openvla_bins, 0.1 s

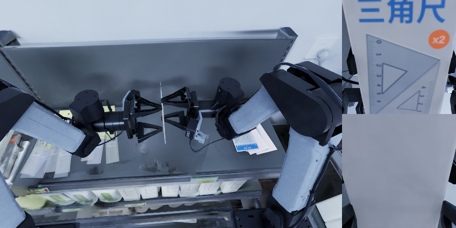R -15 -11 561, -100 4 -6, 2 -63 -78, 80. L -40 15 542, 99 -5 9, 4 -63 -78, 98. Camera 588, 2 -62 -79

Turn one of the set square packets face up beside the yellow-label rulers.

128 128 128 128 128 128 195 130 130 127 128 129 128 255
